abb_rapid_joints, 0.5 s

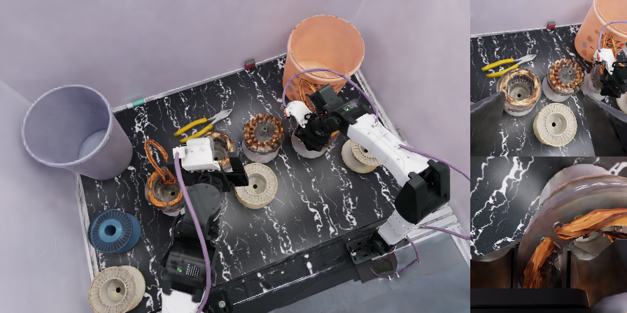R joints 12 106 88 -57 -14 -30, 372 -206 115, 21 28 -94, 70 -71 -5, 35. L joints -33 76 97 -38 -10 -16, 329 113 417, 89 -37 -27, -32 -92 22, 88. Camera 122 145 1045, 29 -11 -95, -33 -94 0
T_ROB_R: MoveAbsJ [11.8,106.3,88.3,-56.6,-13.9,-29.9], vmax, fine, tool0;
T_ROB_R: g_MoveTo 35.1;
T_ROB_L: MoveAbsJ [-33.3,76.4,97.2,-38.4,-10.3,-16.3], vmax, fine, tool0;
T_ROB_L: g_MoveTo 87.8;

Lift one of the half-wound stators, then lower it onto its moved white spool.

T_ROB_R: MoveAbsJ [11.6,103.5,92.0,-60.0,-14.0,-30.0], vmax, fine, tool0;
T_ROB_R: g_MoveTo 0.0;
